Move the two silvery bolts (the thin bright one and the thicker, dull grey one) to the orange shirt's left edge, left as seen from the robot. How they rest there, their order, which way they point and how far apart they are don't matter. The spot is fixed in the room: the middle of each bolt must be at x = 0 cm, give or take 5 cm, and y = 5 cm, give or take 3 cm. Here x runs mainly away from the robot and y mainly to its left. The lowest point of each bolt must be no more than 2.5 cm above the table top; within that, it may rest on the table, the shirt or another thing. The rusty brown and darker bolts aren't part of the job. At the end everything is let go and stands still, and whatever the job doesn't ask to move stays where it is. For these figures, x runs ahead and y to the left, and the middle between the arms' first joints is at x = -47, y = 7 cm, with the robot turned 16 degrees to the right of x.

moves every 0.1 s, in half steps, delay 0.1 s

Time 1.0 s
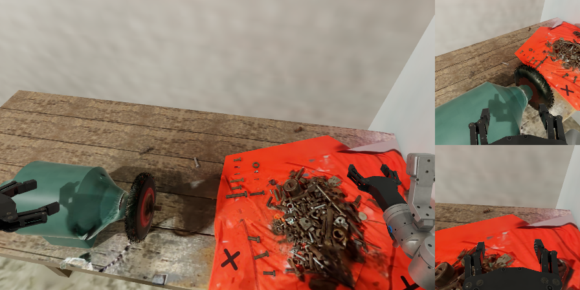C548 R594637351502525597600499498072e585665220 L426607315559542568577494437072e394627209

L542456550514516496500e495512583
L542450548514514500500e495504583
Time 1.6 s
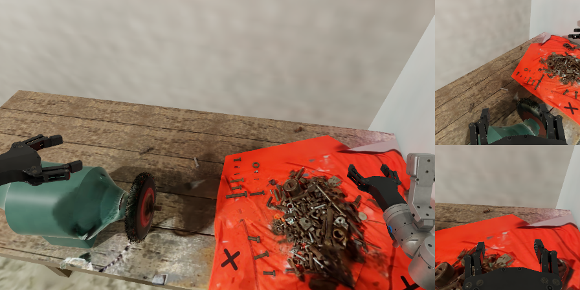C548 R594637351502525597600499498072e585665220 L437594330568535565568503427072e393627233

L515444528511504511500e496464553
L511444525511502511500e497462545
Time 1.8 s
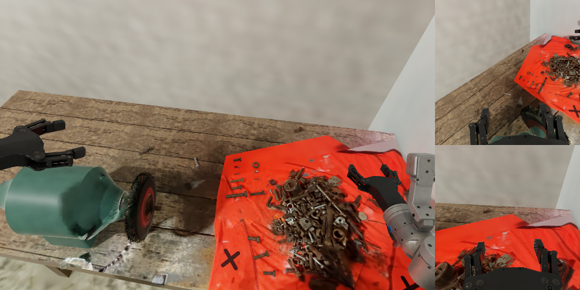C548 R594637351502525597600499498072e585665220 L439589333568535565567508426072e392624238

L504446522509500511500e496462537
L500450516507498511500e495462529
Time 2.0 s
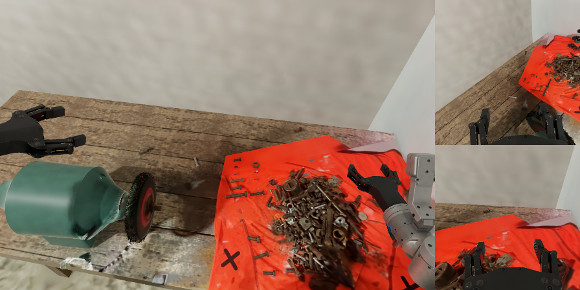C548 R594637351502525597600499498072e585665220 L440583335567535566566514426072e392621242

L495454513507496509500e496466521
L493462509507496507500e498474514
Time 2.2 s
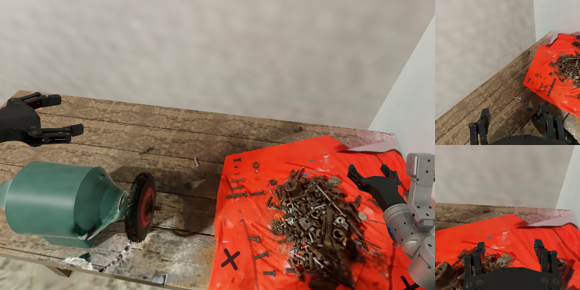C548 R594637351502525597600499498072e585665220 L440579337565536567566518427072e392617245

L491470507505496506500e497478508
L492478505504498504500e499484506
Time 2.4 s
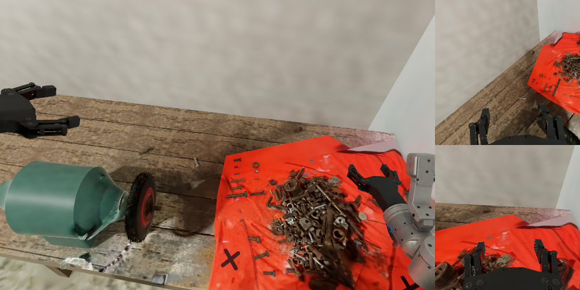C548 R594637351502525597600499498072e585665220 L439575338563536569567521428072e391614246

L494486503e498490502
L498494500e500496502
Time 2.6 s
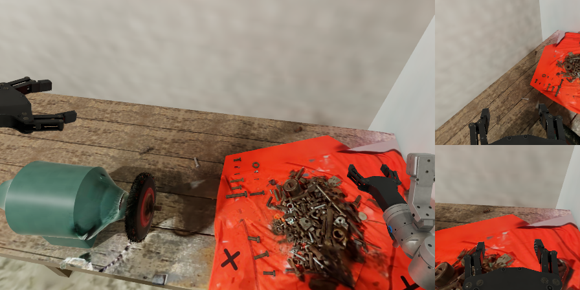C548 R594637351502525597600499498072e585665220 L438574338562536570567523429072e391613247

hold
hold
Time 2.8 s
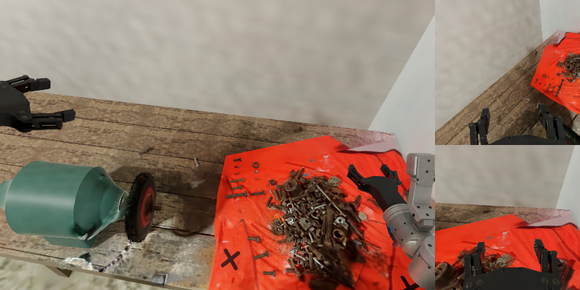C548 R594637351502525597600499498072e585665220 L438573338562536570567523429072e391613247

hold
hold
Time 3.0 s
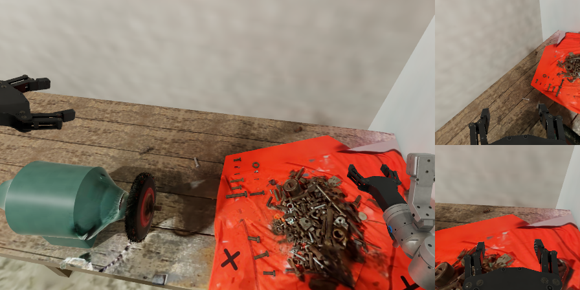C548 R594637351502525597600499498072e585665220 L438573338562536570567523429072e391613247

L524512513506494499466
L548522529514490496466
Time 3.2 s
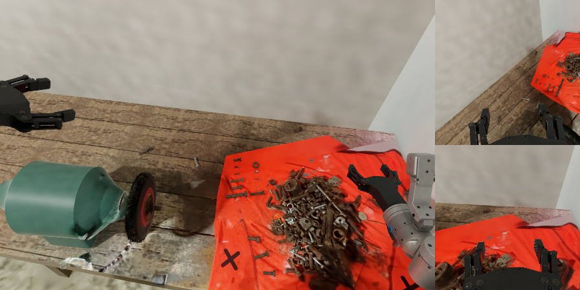C548 R594637351502525597600499498072e585665220 L438573339561535571568523430067e392614248

L583534539521486494477
L598542549523482493494e567604543
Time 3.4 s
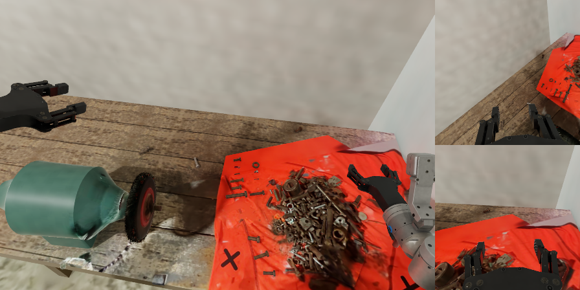C548 R594637351502525597600499498072e585665220 L443576343557530576572526436042e395621251

L612550550521482494500e579600541
L608558550517480494500
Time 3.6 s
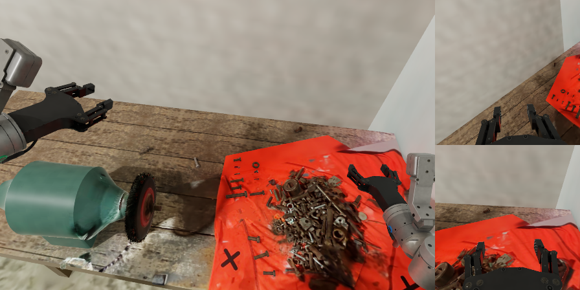C548 R594637351502525597600499498072e585665220 L452580349551522583578530444039e403632256

L610564550511480493500
L608564550507478491500
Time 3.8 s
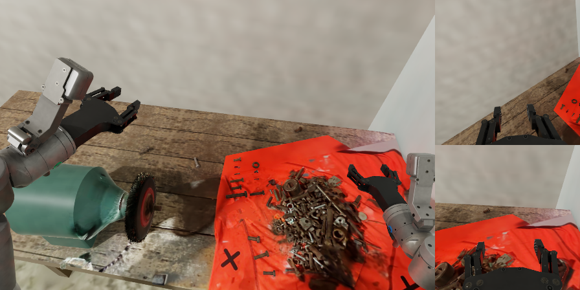C548 R594637351502525597600499498072e585665220 L459585354546517587582531451039e410639259

L604568551501478490500
L600574551497478490500
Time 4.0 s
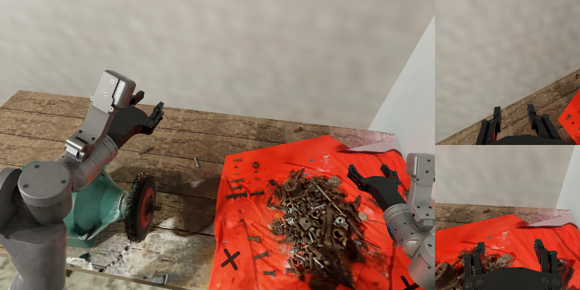C548 R594637351502525597600499498072e585665220 L471593361535513593588529463039e425649263

L589584554491476489500
L583594555487474489500
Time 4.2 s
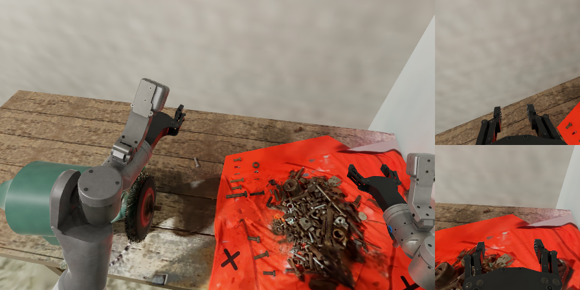C548 R594637351502525597600499498072e585665220 L479600367526513596592526471039e438655265

L564604551483474488500e612526489
L550616549479474488500e603518484
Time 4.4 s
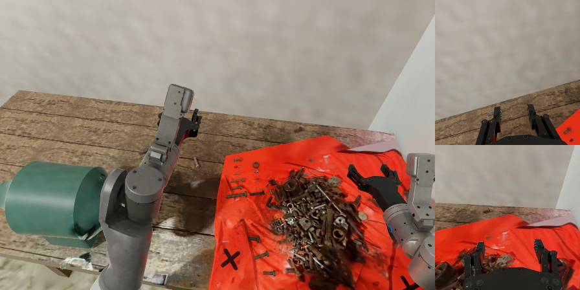C548 R594637351502525597600499498072e585665220 L486609372517516597596521480039e450658264

L517626542472470487500
L502630536468468485500
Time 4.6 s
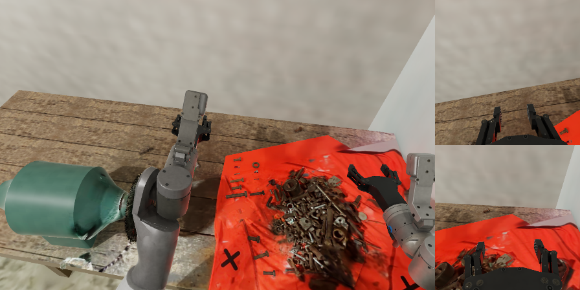C548 R594637351502525597600499498072e585665220 L489621377508523597598516489039e461660263

L485628532464466484500
L485626528462466484500e573478508
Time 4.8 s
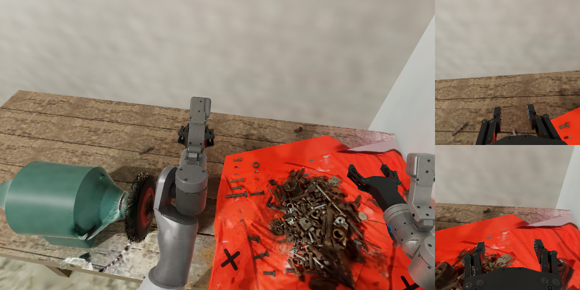C548 R594637351502525597600499498072e585665220 L488630380500531595599512496039e468660261

L487616524462466482500e542470530
L486608522462468484500
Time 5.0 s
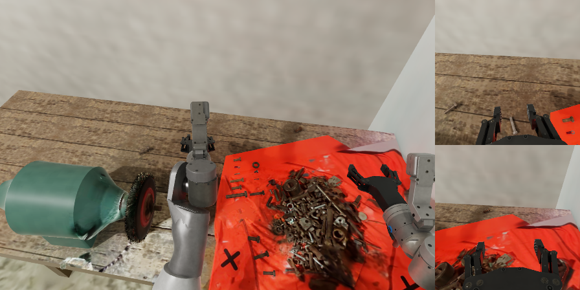C548 R594637351502525597600499498072e585665220 L487646383489547588599505510039e477657262

L486592518468474487500
L489582513475480491500
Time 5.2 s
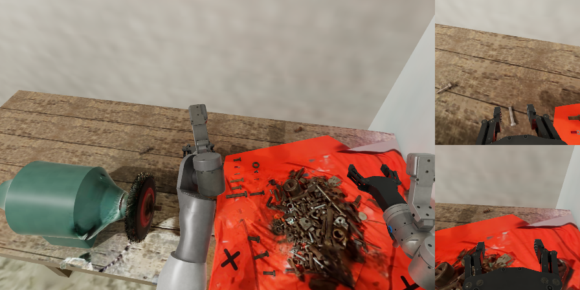C548 R594637351502525597600499498072e585665220 L486657385483559579598501520039e479654266

L493562509485490496500
L496548504
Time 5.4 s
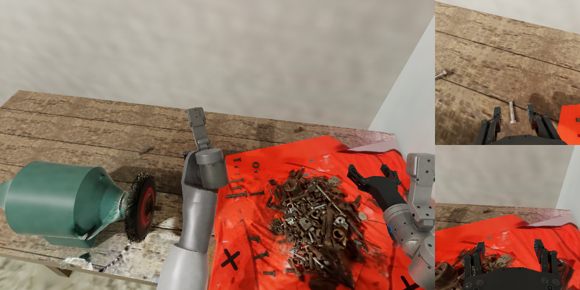C548 R594637351502525597600499498072e585665220 L485665386480565574597500526039e480652268

L496526500e472508501
L496514498e476506503
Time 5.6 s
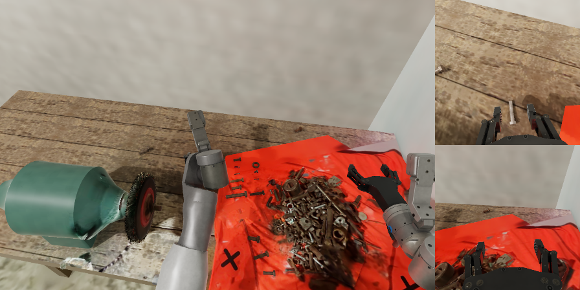C548 R594637351502525597600499498072e585665220 L485668386481566573597499526039e479652269

L492500501
hold
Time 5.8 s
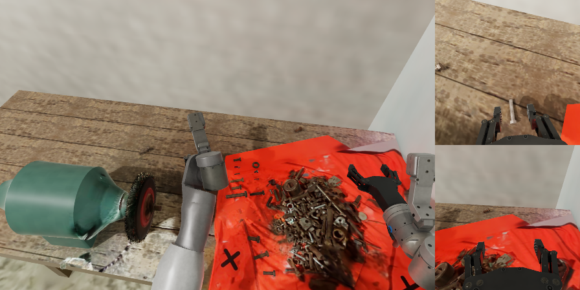C548 R594637351502525597600499498072e585665220 L485669386481566573597500526039e476653269

hold
hold
L495516507500494500489
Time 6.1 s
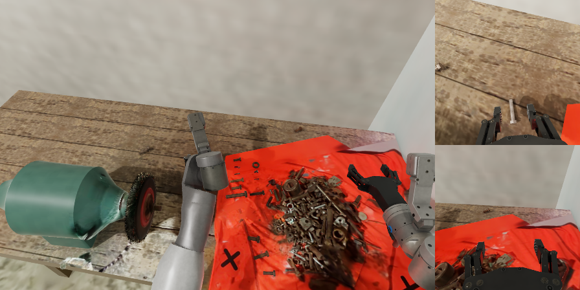C548 R594637351502525597600499498072e585665220 L485669386481566573597500526039e476653269

L491532513500490500489
L493536509500492500493
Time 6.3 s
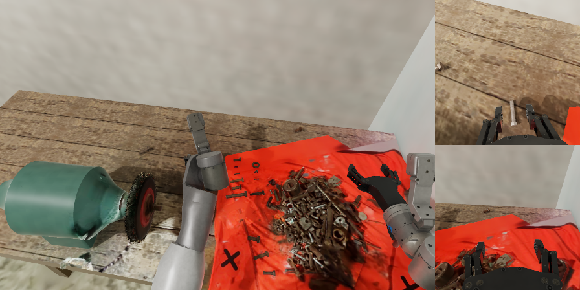C548 R594637351502525597600499498072e585665220 L485670387479566573596500528035e476653269

L496532504e471502507
L498526500e465504508
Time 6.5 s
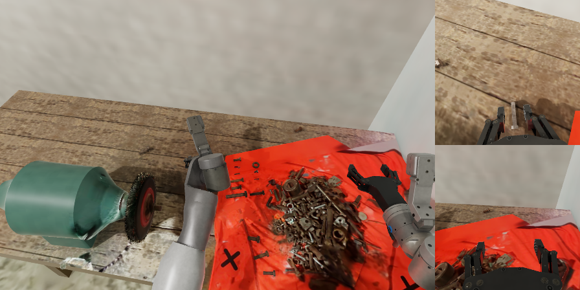C548 R594637351502525597600499498072e585665220 L484674388478566572595499531029e475653270

L492522499
L500516500
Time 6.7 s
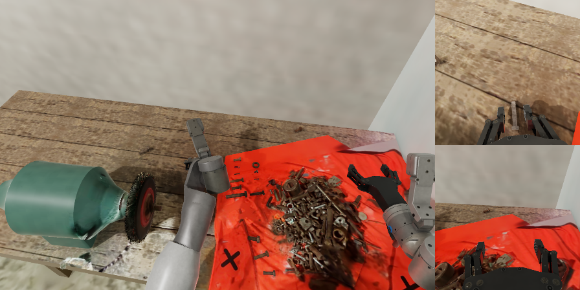C548 R594637351502525597600499498072e585665220 L484676388477565572595499531029e472653270

L500514500
L498508500e483498506
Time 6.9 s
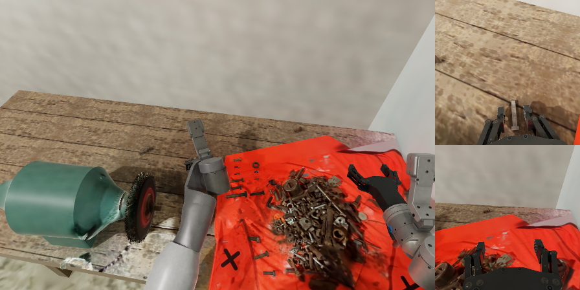C548 R594637351502525597600499498072e585665220 L484678388477566572595500531029e472653270

L498504498e485498506
L496500500
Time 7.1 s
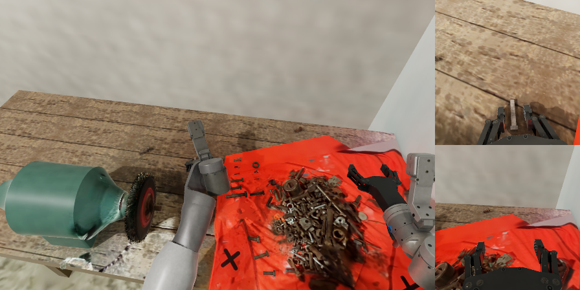C548 R594637351502525597600499498072e585665220 L484678388477566572595499531029e470653270

hold
hold
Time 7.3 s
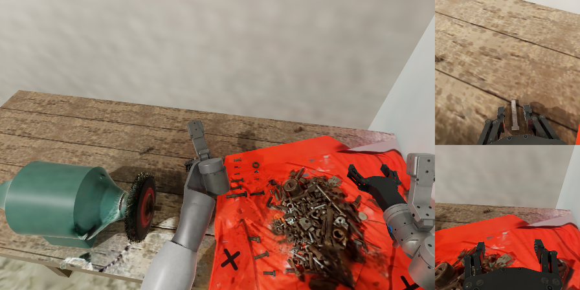C548 R594637351502525597600499498072e585665220 L484678388477566572595500531029e470653271

L500504500500498500492
L500506500500498500492
L500508498498500500484
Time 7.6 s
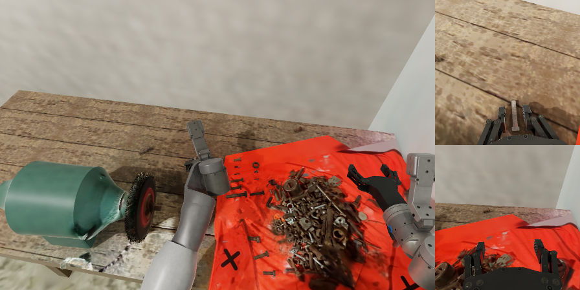C548 R594637351502525597600499498072e585665220 L484678389477565572595499531024e470653271

L500510498498500502486e482500504
L500508498498500500488e482500504
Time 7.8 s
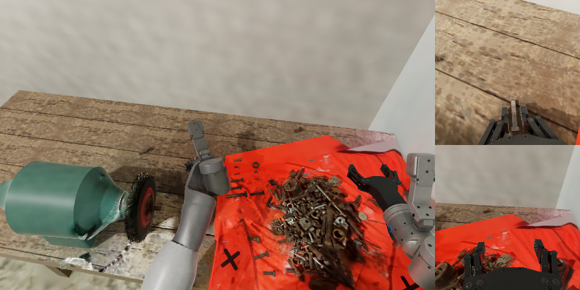C548 R594637351502525597600499498072e585665220 L484679389477566572595499532014e470653271

L496506498500500502492
L496506498500500500495
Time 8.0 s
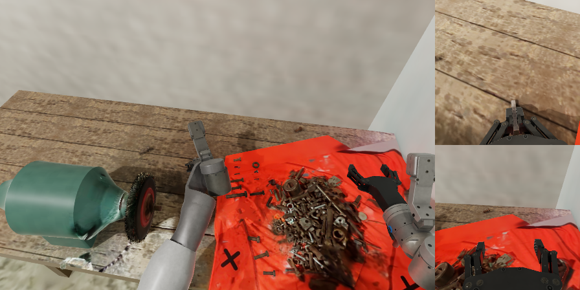C548 R594637351502525597600499498072e585665220 L484679389476565572595500532006e468653271

L498506496
L498506496
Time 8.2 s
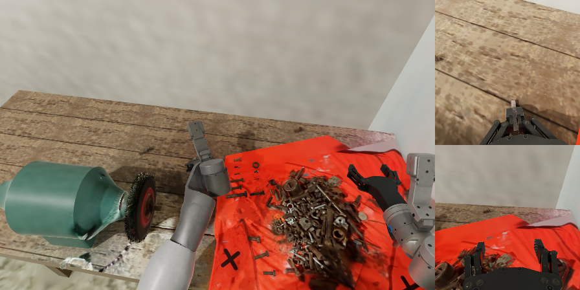C548 R594637351502525597600499498072e585665220 L484679389476565572595500532005e468653271

L498506498
L498506498
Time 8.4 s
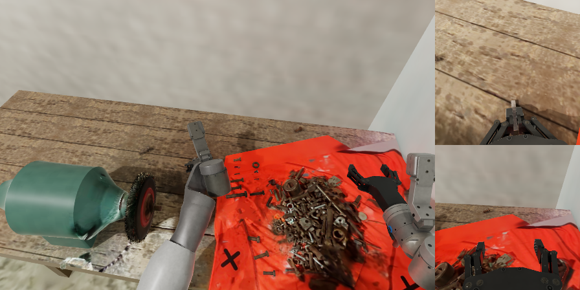C548 R594637351502525597600499498072e585665220 L484679389476565572595499532005e468653271

L500506498
L500506498
L500506498
L500506498
L500506498
L500506498
L500504498
L500480496502502502496
L501456492508504503496
L514428466523512507496
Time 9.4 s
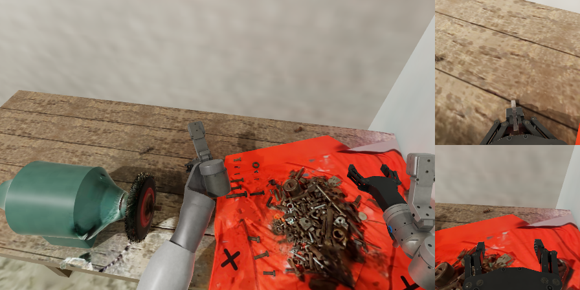C548 R594637351502525597600499498072e585665220 L484677388477565573595500530005e467654270

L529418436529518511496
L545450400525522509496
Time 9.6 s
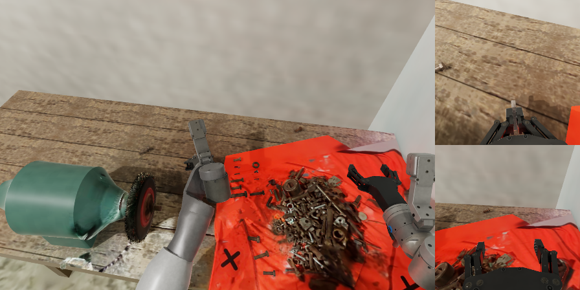C548 R594637351502525597600499498072e585665220 L485669384478557579597501526002e465657266

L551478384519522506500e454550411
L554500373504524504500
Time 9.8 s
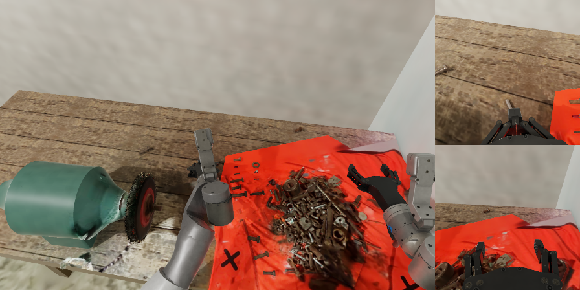C548 R594637351502525597600499498072e585665220 L490665374483550585598502519000e461662258

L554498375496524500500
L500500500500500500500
